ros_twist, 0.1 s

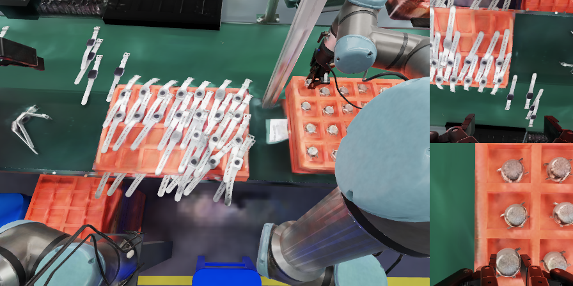R 572 -327 119, 4 0 -100, -100 3 -4, 33. L 368 370 416, 49 0 -87, -1 100 0, 88. Camera 76 -5 737, 39 1 -92, 1 -100 -1

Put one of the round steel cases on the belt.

right_twist: {linear: {x: 0.000, y: 0.000, z: 0.000}, angular: {x: 0.00, y: 0.00, z: 0.00}}
right_gripper: {position: 0.010}
left_twist: {linear: {x: 0.000, y: 0.000, z: 0.000}, angular: {x: 0.00, y: 0.00, z: 0.00}}
left_gripper: {position: 0.088}
